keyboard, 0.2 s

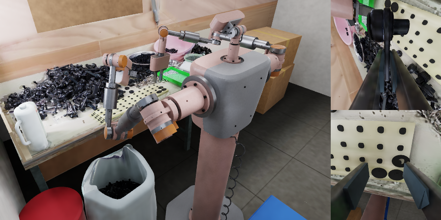R -48 656 1302, -14 99 -4, 65 12 75, 46. L -187 570 1163, 24 65 73, -18 76 -62, 6. Camera 740, 0 56 83, 100 0 0

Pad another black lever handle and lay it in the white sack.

R> d7 f11 w10 i3 e1 l1 L> x6
